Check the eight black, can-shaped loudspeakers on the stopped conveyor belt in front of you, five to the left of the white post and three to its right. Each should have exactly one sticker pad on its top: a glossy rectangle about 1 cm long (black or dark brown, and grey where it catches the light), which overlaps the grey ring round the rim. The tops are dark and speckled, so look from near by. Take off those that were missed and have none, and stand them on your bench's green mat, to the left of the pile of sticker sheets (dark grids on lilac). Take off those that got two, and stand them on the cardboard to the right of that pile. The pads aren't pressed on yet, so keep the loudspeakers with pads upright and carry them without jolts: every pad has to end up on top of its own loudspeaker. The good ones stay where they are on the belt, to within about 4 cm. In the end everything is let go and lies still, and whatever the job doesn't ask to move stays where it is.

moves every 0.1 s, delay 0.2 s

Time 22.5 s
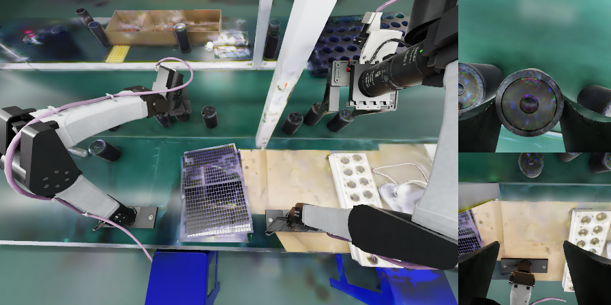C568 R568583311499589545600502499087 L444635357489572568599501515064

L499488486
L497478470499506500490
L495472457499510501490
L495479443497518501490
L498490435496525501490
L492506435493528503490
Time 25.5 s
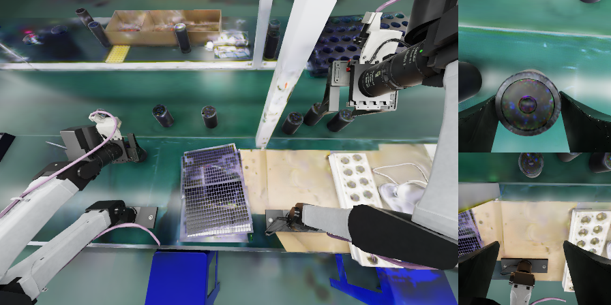C568 R568583311499589545600502499087 L399641311496573569600501505075

L500503498
L500503498
L500502499
hold
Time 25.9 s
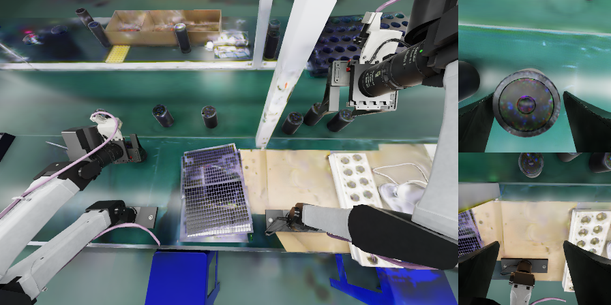C568 R568583311499589545600502499087 L399642310497573568600501504086

hold
hold
L500485500
L499471500
L496446508503499500500
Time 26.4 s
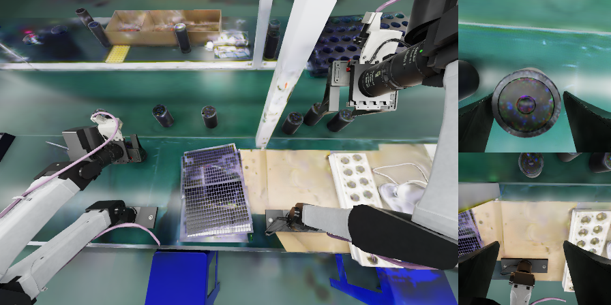C568 R568583311499589545600502499087 L399643309497575566600501504086

L493423520509498500500
L480431531510493501500
L469448537509488501500
L457475542505486501500
